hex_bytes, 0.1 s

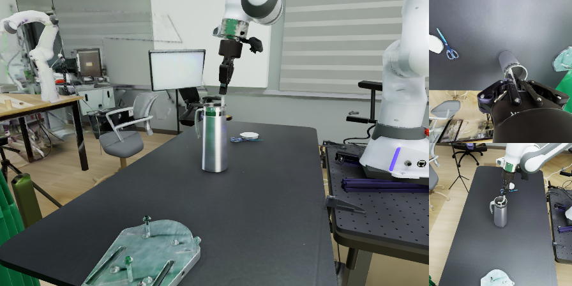R 30 113 902, -17 98 -6, -24 -9 -97, 12. Camera 391, 0 32 95, 100 0 0

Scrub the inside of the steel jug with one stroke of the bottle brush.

800800800800800800FFE
